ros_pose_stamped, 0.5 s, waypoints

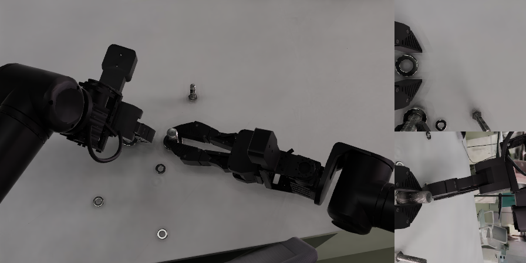R 495 39 38, 48 83 -29, 86 -50 0, 19. L 536 122 13, 17 -10 -98, -50 -87 0, 44. Camera 158 59 1033, 33 -6 -94, -17 -98 0
right_pose: {position: {x: 0.4954, y: 0.0386, z: 0.0382}, orientation: {x: -0.696, y: -0.402, z: -0.516, w: 0.296}}
right_gripper: {position: 0.0194}
left_pose: {position: {x: 0.5362, y: 0.1224, z: 0.0130}, orientation: {x: 0.961, y: -0.257, z: 0.097, w: 0.028}}
left_gripper: {position: 0.0443}

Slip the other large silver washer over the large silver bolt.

right_pose: {position: {x: 0.4954, y: 0.0388, z: 0.0383}, orientation: {x: -0.696, y: -0.402, z: -0.516, w: 0.296}}
right_gripper: {position: 0.0000}
left_pose: {position: {x: 0.5374, y: 0.1214, z: 0.0144}, orientation: {x: 0.961, y: -0.255, z: 0.099, w: 0.031}}
left_gripper: {position: 0.0295}
